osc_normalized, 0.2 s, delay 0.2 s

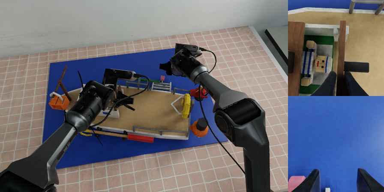R 545 -220 78, 46 -16 -87, -33 -94 0, 35. L 416 48 143, 44 -15 -88, -34 -94 -1, 6. Camera 14 24 779, 53 -10 -84, -19 -98 0

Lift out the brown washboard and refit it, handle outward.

[0.000, 0.000, 0.000, 0.000, 0.000, 0.000, 0.30, 0.000, 0.000, -0.004, 0.000, 0.000, 0.000, 1.00]
